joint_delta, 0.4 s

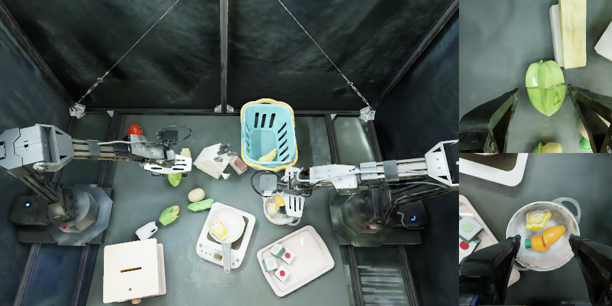R joints -8 -17 48 2 42 -3, 30 -190 100, 2 28 -96, 100 -8 -1, 60. L joints 22 6 35 11 44 -75, 145 171 39, 16 -2 -99, -3 -100 2, 60. Camera -254 -9 1002, 45 -2 -89, 0 -100 2

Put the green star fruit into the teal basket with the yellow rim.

R500500500500500500501 L497526497513483465500
